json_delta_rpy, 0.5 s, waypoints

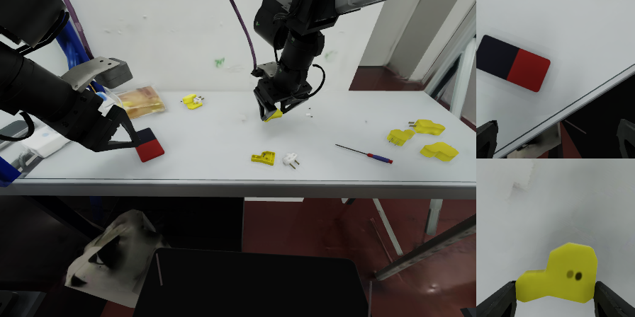R 416 -67 62, 26 14 -96, 50 -87 0, 55. L 256 229 127, 41 -25 -88, -52 -86 -1, 89. Camera -6 4 338, 69 3 -72, 3 -100 -2

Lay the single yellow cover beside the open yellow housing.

{"right": {"position": {"x": -73.8, "y": 88.4, "z": -0.4}, "rotation": {"roll": 0.6, "pitch": -1.3, "yaw": -2.1}, "grip": 0.49}, "left": {"position": {"x": 0.0, "y": 0.1, "z": -0.1}, "rotation": {"roll": -0.1, "pitch": 0.0, "yaw": 0.0}, "grip": 1.00}}
